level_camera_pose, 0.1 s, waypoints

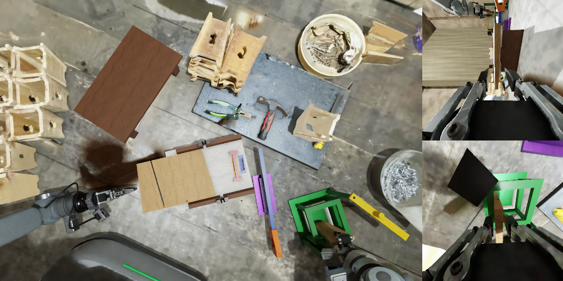R 414 860 -238, 15 98 13, -28 -9 96, 22. L -270 880 -89, 97 0 24, 0 100 1, 35. Camera 1003, 0 100 9, 100 0 0
R603715190515598513472491596022 L432720228597500524500600501035

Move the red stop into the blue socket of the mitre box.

R603715190513598512472492596027 L432720228597500523500600500036
